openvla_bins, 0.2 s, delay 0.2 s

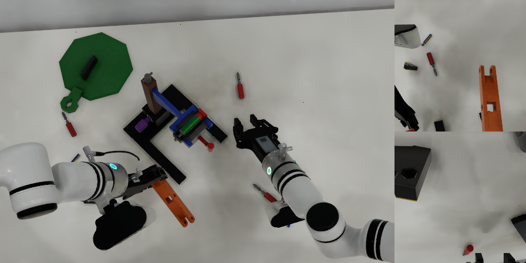R 103 -18 1034, -32 -54 78, -95 22 -24, 29. L -79 89 921, 42 -2 91, -77 52 37, 23. Camera 1038, 0 -29 -96

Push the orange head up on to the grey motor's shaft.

128 123 129 130 135 131 125 128 128 128 128 128 128 0
